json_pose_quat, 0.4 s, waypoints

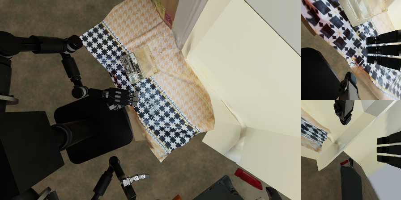R 344 -468 196, 92 0 -39, -1 100 -3, 114, tips -112 -40 144, -161 -173 131, -136 -196 131, -109 -214 123. L 378 53 38, 1 -1 -100, 99 12 1, 63, tips -112 57 137, -123 130 134, -98 149 134, -72 166 128. Camera 519 -35 1200, 2 4 -100, 93 -37 0
{"right": {"position": [0.344, -0.468, 0.196], "rotation": [0.554, -0.012, 0.832, -0.010], "gripper": 0.114, "thumb": [-0.112, -0.040, 0.144], "index": [-0.161, -0.173, 0.131], "middle": [-0.136, -0.196, 0.131], "ring": [-0.109, -0.214, 0.123]}, "left": {"position": [0.378, 0.053, 0.038], "rotation": [0.007, 0.662, 0.749, 0.001], "gripper": 0.063, "thumb": [-0.112, 0.057, 0.137], "index": [-0.123, 0.130, 0.134], "middle": [-0.098, 0.149, 0.134], "ring": [-0.072, 0.166, 0.128]}}

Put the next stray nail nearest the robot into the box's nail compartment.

{"right": {"rotation": [0.554, -0.012, 0.832, -0.011], "middle": [-0.136, -0.195, 0.131]}, "left": {"position": [0.391, 0.043, 0.022], "rotation": [0.058, 0.599, 0.798, 0.018]}}
